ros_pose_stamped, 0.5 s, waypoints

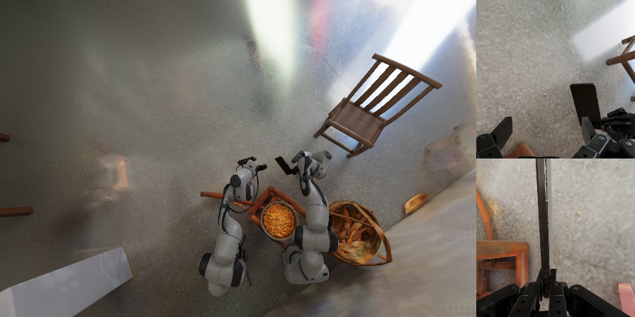R 642 -217 206, -18 44 -88, 65 -61 -44, 10. L 655 32 356, 37 -40 -84, 15 -86 48, 88. Camera 445 82 1601, 21 8 -97, 2 -100 -8
right_pose: {position: {x: 0.6421, y: -0.2174, z: 0.2060}, orientation: {x: -0.898, y: -0.364, z: 0.000, w: 0.247}}
right_gripper: {position: 0.0101}
left_pose: {position: {x: 0.6547, y: 0.0319, z: 0.3562}, orientation: {x: 0.951, y: 0.119, z: 0.168, w: 0.232}}
left_gripper: {position: 0.0878}

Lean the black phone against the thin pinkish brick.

right_pose: {position: {x: 0.6397, y: -0.4311, z: 0.1689}, orientation: {x: -0.893, y: -0.440, z: 0.004, w: -0.088}}
right_gripper: {position: 0.0003}
left_pose: {position: {x: 0.6547, y: 0.0329, z: 0.3577}, orientation: {x: 0.950, y: 0.121, z: 0.170, w: 0.232}}
left_gripper: {position: 0.0884}
